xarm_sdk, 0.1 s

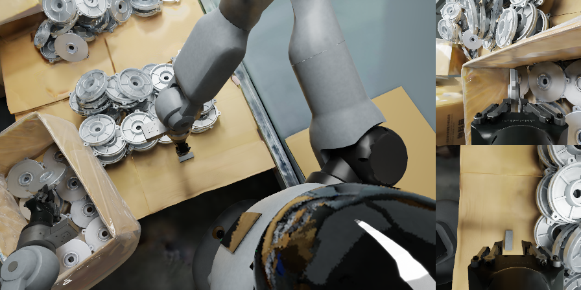R 375 -107 101, 7 8 -99, 89 -46 2, 35. L 559 214 193, 69 -32 -65, -61 22 -76, 15. Camera 105 37 1026, 19 -24 -95, -79 -62 0
right.set_servo_cartesian([375.3, -107.3, 100.6, 178.8, -6.1, 62.5])
right.set_gripper_position(288)
left.set_servo_cartesian([558.9, 213.8, 192.7, -130.3, -2.8, -112.7])
left.set_gripper_position(127)

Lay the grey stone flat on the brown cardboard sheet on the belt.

right.set_servo_cartesian([372.7, -113.7, 91.3, 178.9, -3.1, 62.0])
right.set_gripper_position(282)
left.set_servo_cartesian([559.8, 213.8, 189.6, -129.8, -2.1, -113.0])
left.set_gripper_position(0)
